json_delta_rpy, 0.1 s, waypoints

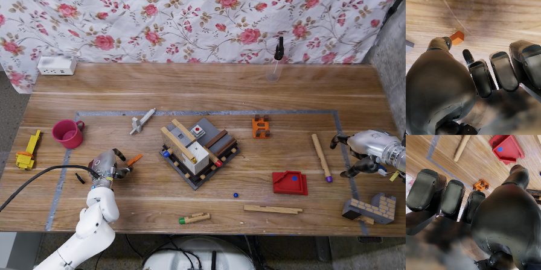R 468 -382 271, -3 26 -97, -99 -11 0, 70, tips -6 -132 242, -7 -217 242, 9 -150 145, 31 -152 139, 49 -153 126. L 550 266 39, 35 -37 -86, 69 73 -3, 26, tips -32 154 225, -32 191 223, -17 159 128, 3 163 122, 21 171 111. Camera 109 -12 1041, 49 1 -87, 2 -100 0

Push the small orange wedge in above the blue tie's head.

{"right": {"position": {"x": 0.2, "y": -0.4, "z": 0.1}, "rotation": {"roll": -0.4, "pitch": -0.3, "yaw": 0.1}, "grip": 0.75, "thumb": {"thumb_x": 0.0, "thumb_y": -0.6, "thumb_z": 0.1}, "index": {"index_x": 0.4, "index_y": 1.0, "index_z": 0.1}, "middle": {"middle_x": 0.1, "middle_y": 0.1, "middle_z": 0.1}}, "left": {"position": {"x": 8.4, "y": 2.5, "z": 0.6}, "rotation": {"roll": 1.5, "pitch": -1.0, "yaw": 0.5}, "grip": 0.26}}
